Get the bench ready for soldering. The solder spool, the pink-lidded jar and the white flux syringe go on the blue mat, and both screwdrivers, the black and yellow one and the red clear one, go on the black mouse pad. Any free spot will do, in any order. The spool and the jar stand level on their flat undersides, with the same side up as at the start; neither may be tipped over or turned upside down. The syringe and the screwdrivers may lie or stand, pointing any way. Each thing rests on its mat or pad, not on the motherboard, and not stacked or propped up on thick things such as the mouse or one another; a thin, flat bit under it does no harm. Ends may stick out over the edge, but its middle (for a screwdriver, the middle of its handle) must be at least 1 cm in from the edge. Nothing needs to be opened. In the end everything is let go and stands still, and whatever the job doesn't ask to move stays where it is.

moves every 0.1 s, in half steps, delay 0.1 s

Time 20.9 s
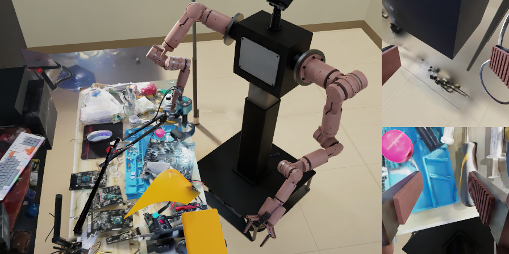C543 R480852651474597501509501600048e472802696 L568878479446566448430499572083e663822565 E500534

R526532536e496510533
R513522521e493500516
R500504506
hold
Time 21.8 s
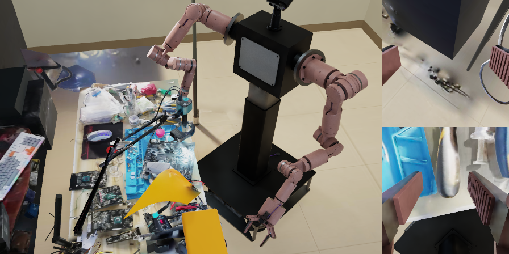C543 R485861658475597501506501600048e473806705 L568878479446566448430499572083e663822565 E500534

R500532503
R500524503
R500522503
R501524501
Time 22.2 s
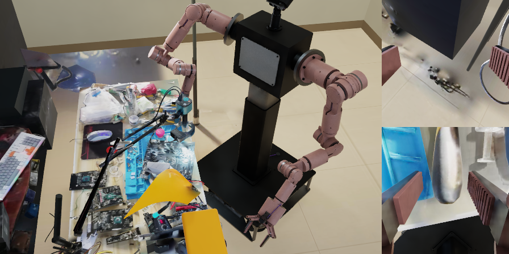C543 R485868659475597501506500600048e474808708 L568878479446566448430499572083e663822565 E500534

R501514501500498500473
R500502503500498500473
R499500501500500500483
R500500500500500500487
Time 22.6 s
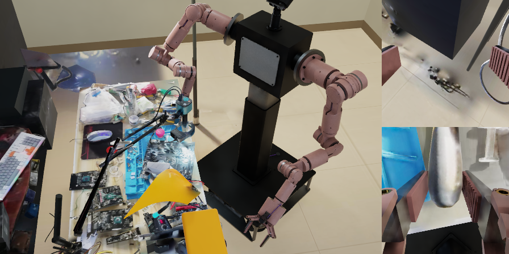C543 R485871659475597501505500600035e474808710 L568878479446566448430499572083e663822565 E500534

R500500500500500500487
R500500500500500500487
R500472500
R500444500
R500438494
R498438496
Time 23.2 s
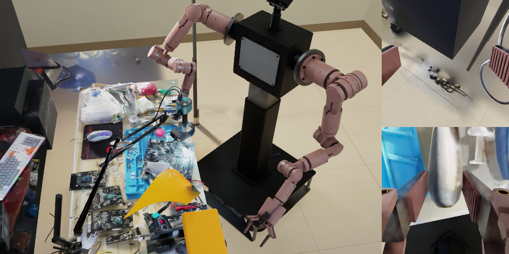C543 R485863660475597502505499600035e473807707 L568878479446566448430499572083e663822565 E500534

R498464496
R500492494e491490492
Re491492497
hold
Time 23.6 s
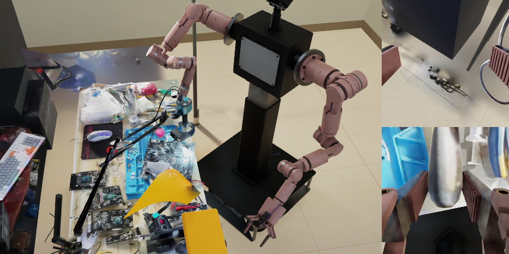C543 R485857659475597501505500600035e471804703 L568878479446566448430499572083e663822565 E500534

hold
hold
R473500496500498500490
R445498491500496500490
R415496488500494500490
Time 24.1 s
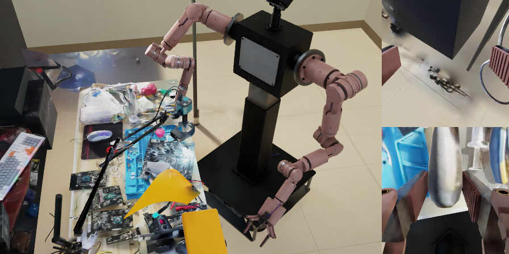C543 R483857659475597501504500600035e470803704 L568878479446566448430499572083e663822565 E500534

R396496484500492500490
R385496484500494503490
R384496483500494503490
R382496484500494500490
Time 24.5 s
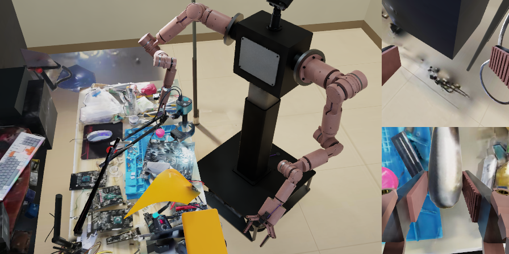C543 R462857655475597499497500600035e459796711 L568878479446566448430499572083e663822565 E500534

R385496484500494500490
R384496488501494501490
R387496488500494500490
R385498493
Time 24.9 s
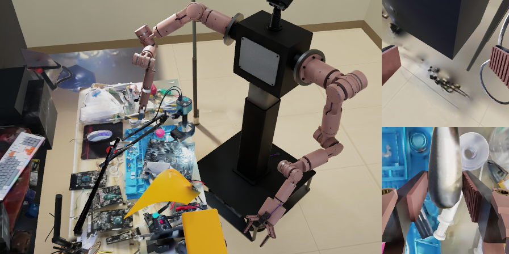C543 R437856651475597498490500600035e451788715 L568878479446566448430499572083e663822564 E500534

R384500497
R398506499
R412512499
R449534498
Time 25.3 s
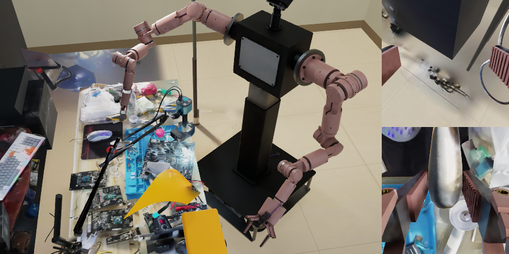C543 R411857650475597497489500599035e448783714 L568878479446566448430499572083e663822564 E500534

R483552500
R497546500
R501532501
R503524500
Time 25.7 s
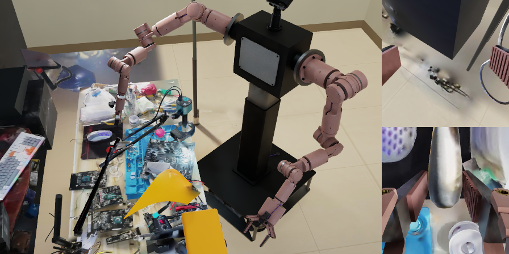C543 R405865649475597497490501600035e450785712 L568878479446566448430499572083e663822564 E500534

R500522500
R500512500500500500514
R500502500500500500513
R500500500500500500510
